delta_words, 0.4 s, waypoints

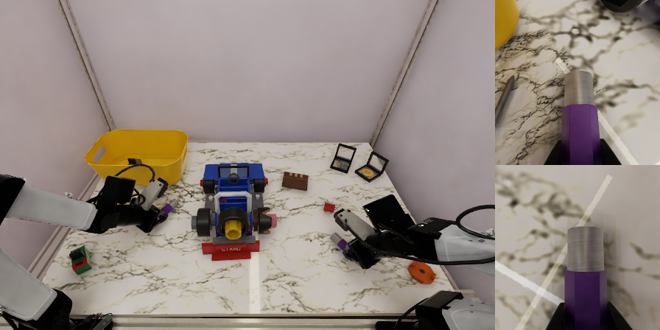R 294 624 363, -24 89 39, 85 0 52, 29. L -272 629 491, 38 72 58, 83 0 -56, 29. Camera 647, 1 65 76, 100 -1 0

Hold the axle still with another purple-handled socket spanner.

R left 17 up 49 away 15 tipnear 8 ccw 13 tipright 2 close 29 L right 3 up 38 near 10 tipaway 9 cw 11 tipleft 4 close 29
